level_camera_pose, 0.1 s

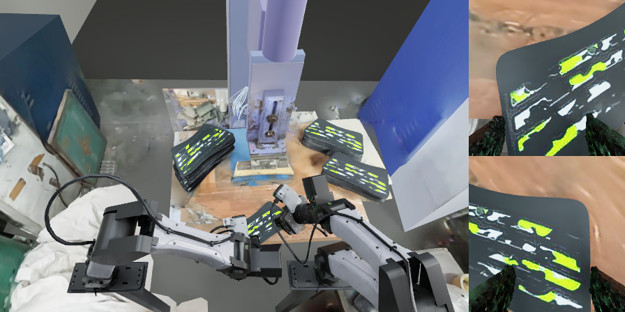R 152 835 350, -49 83 28, 62 10 78, 59. L 26 836 262, 6 83 55, 98 -16 12, 62. Camera 853, 0 82 57, 100 0 0
R538709337451583528562510578059 L507709316506583555598484512062

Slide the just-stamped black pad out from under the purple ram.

R538710334448583518557519580059 L505707314507583555598483513061
